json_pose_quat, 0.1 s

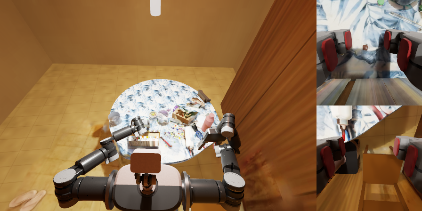R 340 -415 169, 1 3 -100, 1 -100 -3, 105. L 602 110 32, 41 -1 -91, -2 -100 0, 71. Camera -126 -46 1246, 63 1 -77, 2 -100 0
{"right": {"position": [0.340, -0.415, 0.169], "rotation": [0.017, -1.000, -0.003, -0.004], "gripper": 0.105}, "left": {"position": [0.602, 0.110, 0.032], "rotation": [0.004, 0.978, -0.011, 0.210], "gripper": 0.071}}

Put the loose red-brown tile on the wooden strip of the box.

{"right": {"gripper": 0.106}, "left": {"position": [0.602, 0.113, 0.027], "gripper": 0.027}}
